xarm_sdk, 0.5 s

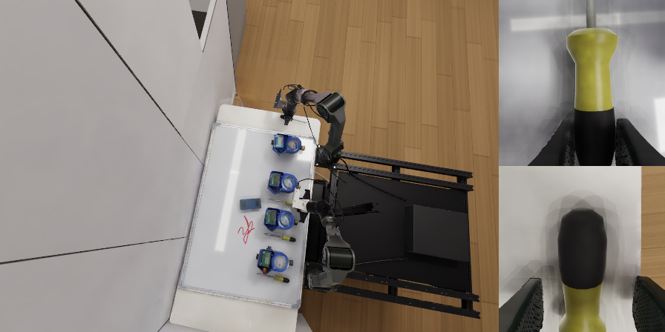R 225 -518 19, -3 1 -100, -12 -99 -1, 46. L 119 -24 34, 36 -9 -93, -6 -100 8, 21. Camera 342 119 1288, 4 -24 -97, -99 -16 0
right.set_servo_cartesian([225.3, -518.3, 18.9, -179.5, 2.0, -6.7])
right.set_gripper_position(386)
left.set_servo_cartesian([118.5, -24.0, 34.5, 175.2, -21.3, -1.6])
left.set_gripper_position(174)

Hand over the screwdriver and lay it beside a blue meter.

right.set_servo_cartesian([224.9, -517.2, 18.7, -179.4, 2.1, -7.1])
right.set_gripper_position(8)
left.set_servo_cartesian([119.6, -23.6, 34.4, 175.2, -21.3, -1.3])
left.set_gripper_position(318)
